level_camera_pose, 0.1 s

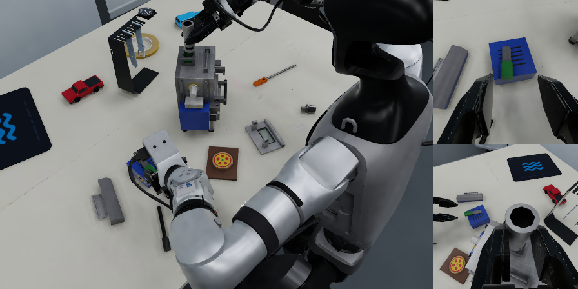R -60 465 647, -80 52 -30, -34 2 94, 22. L -121 629 427, -46 60 65, 81 -1 58, 45. Camera 711, 0 79 61, 100 0 0
R485616412420552470466502594022 L470657357454560565581499558045

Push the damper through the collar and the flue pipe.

R484615411419550470465500594000 L469659355453562563580500560044
